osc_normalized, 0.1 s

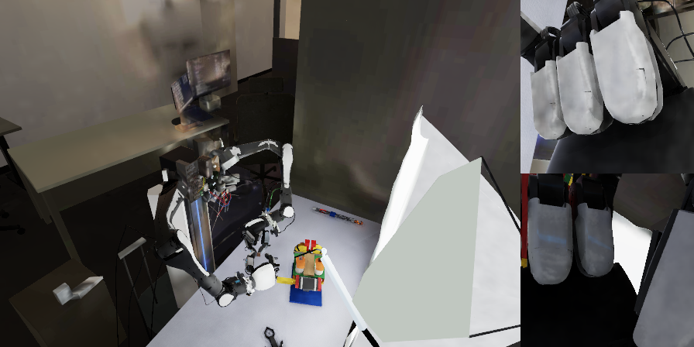R 317 -57 149, -48 82 30, -83 -54 14, 35, tips 32 104 76, 35 44 80, 22 77 10, 38 76 -3, 52 74 -17. L 275 -15 98, 27 -52 -81, -74 -65 18, 3, tips 33 -83 70, 34 -52 72, 21 -71 12, 35 -70 -1, 51 -70 -13. Camera 782 -809 1092, -45 72 -53, 85 53 0

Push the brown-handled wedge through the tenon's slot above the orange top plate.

[0.000, -0.010, -0.017, -0.033, -0.020, 0.009, 0.33, 0.000, 0.000, 0.000, 0.000, 0.000, 0.000, 0.000, 0.000, 0.000, 0.000, 0.000, 0.000, 0.000, 0.000, 0.000, 0.000, 0.000, 0.000, 0.000, 0.000, 0.000, 1.00, 0.000, 0.000, 0.000, 0.000, 0.000, 0.000, 0.000, 0.000, 0.000, 0.000, 0.000, 0.000, 0.000, 0.000, 0.000]
